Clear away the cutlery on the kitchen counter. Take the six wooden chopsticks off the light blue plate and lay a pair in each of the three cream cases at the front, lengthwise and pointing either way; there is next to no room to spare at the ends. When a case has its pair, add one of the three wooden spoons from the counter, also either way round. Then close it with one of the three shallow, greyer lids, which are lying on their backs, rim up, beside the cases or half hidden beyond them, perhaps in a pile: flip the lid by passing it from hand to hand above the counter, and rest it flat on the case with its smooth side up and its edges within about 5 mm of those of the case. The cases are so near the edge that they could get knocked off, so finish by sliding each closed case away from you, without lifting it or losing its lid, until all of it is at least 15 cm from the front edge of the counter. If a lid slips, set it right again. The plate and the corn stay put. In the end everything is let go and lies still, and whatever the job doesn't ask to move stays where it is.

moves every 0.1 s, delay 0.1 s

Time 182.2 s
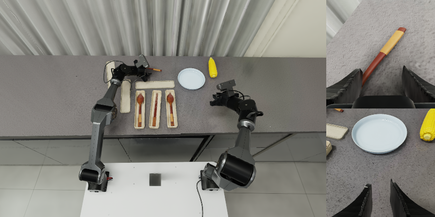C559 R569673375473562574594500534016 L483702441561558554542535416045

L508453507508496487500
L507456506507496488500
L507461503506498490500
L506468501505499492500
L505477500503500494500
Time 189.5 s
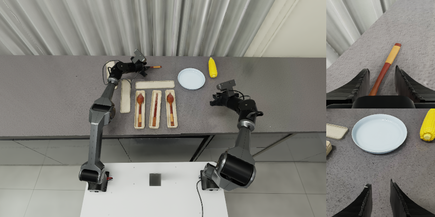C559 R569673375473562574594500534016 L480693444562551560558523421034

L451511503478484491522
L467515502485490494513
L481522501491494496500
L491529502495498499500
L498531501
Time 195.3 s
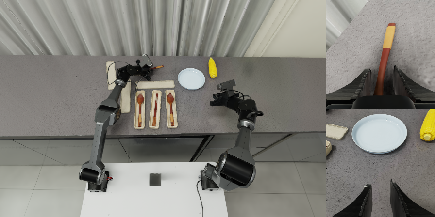C559 R569673375473562574594500534016 L486703445554558561550536421024

L497500502500500499491
L497501502500500499491
L498500501500500499489
L498499501500500499493
L498499501500500499488
L499500500499500500490
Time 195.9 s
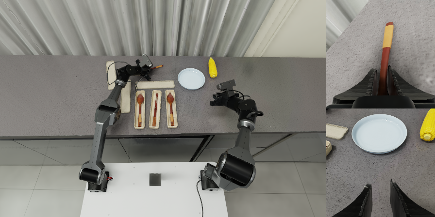C559 R569673375473562574594500534016 L486703445554558561550536421010

L503489495499500500491
L507478490499500499491
L508471487499501500491
L509465486
L509474488
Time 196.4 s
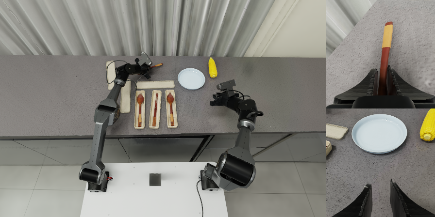C559 R569673375473562574594500534016 L486698444554558561551535421010

L507484492
L505490495
L503493497
L503493497
L503493497
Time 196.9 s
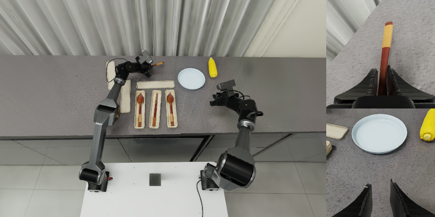C559 R569673375473562574594500534016 L487695443554559560551534421010

L503495497
L503496498
L502498499
hold
hold
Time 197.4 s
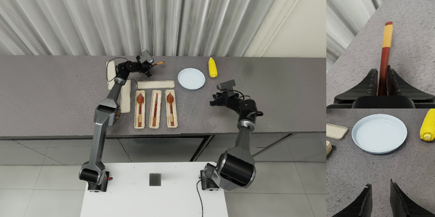C559 R569673375473562574594500534016 L488693442554558560550535421010

hold
hold
L504489493499498499491
L508476485498496498491
L519472465490490498491
L529471449484485497491
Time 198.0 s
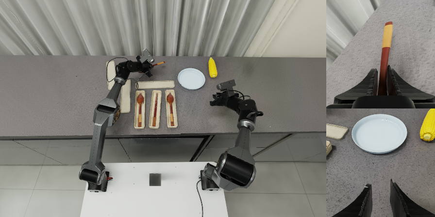C559 R569673375473562574594500534016 L490688437552561560553531422010

L529481435480479497491
L525493429478476499491
L513503429480472500491
L503508432483469502491
L493510436489468502491
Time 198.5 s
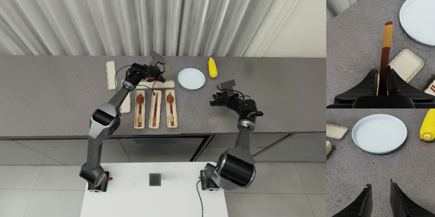C559 R569673375473562574594500534016 L501679408535575556578510438010

L487511440493468503491
L482511446500468502491
L478513450504469503491
L477516456509471502491
L478519461512474503491
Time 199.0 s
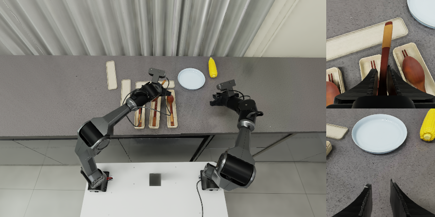C559 R569673375473562574594500534016 L498678381512576564597503477010

L483534471513479506491
L487546479513484510491
L489550492510490513491
L490546501508494514491
L490534507506497515491
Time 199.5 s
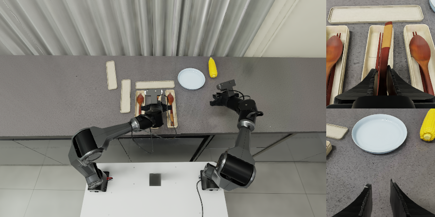C559 R569673375473562574594500534016 L496688370500568573600500500010

L490525508505499515491
L490517509504500515491
L489515509504501515491
L488515509504501515491
L488515509504501515491
